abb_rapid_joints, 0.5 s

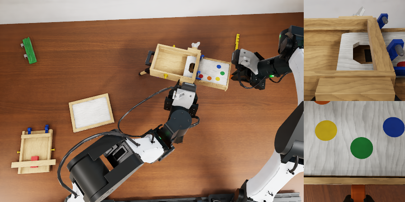R joints -17 114 97 -72 -39 -91, 393 -260 152, 18 60 -78, 96 -28 1, 9. L joints -54 115 50 57 -37 -5, 372 -95 149, 95 -29 -12, -29 -96 2, 44. Camera 27 32 896, 37 -2 -93, -5 -100 0
T_ROB_R: MoveAbsJ [-16.7,114.3,96.5,-72.3,-38.7,-90.9], vmax, fine, tool0;
T_ROB_R: g_MoveTo 8.5;
T_ROB_L: MoveAbsJ [-54.2,114.5,49.8,56.9,-37.1,-4.9], vmax, fine, tool0;
T_ROB_L: g_MoveTo 44.2;

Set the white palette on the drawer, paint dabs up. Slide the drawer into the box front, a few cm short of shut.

T_ROB_R: MoveAbsJ [-15.2,114.1,96.2,-71.0,-38.8,-88.7], vmax, fine, tool0;
T_ROB_R: g_MoveTo 0.0;
T_ROB_L: MoveAbsJ [-54.2,114.5,49.8,56.9,-37.2,-4.9], vmax, fine, tool0;
T_ROB_L: g_MoveTo 0.0;
